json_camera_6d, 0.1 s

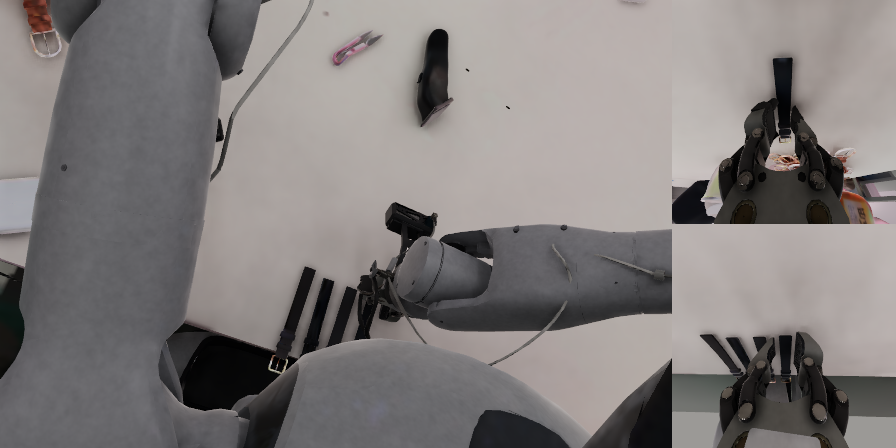R 61 112 918, -28 18 94, 91 36 20, 26. L -260 -193 882, -28 18 94, -89 31 -33, 16. Camera 885, 28 -18 -94
{"right": {"position": [0.061, 0.112, 0.918], "rotation": [0.307, -0.914, 0.267, 0.909, 0.364, 0.202], "gripper": 0.026}, "left": {"position": [-0.260, -0.193, 0.882], "rotation": [0.355, 0.932, -0.071, -0.891, 0.314, -0.327], "gripper": 0.016}}

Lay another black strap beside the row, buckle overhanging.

{"right": {"position": [0.065, 0.110, 0.902], "rotation": [0.307, -0.912, 0.271, 0.908, 0.366, 0.202], "gripper": 0.025}, "left": {"position": [-0.254, -0.196, 0.866], "rotation": [0.356, 0.932, -0.071, -0.891, 0.315, -0.327], "gripper": 0.000}}
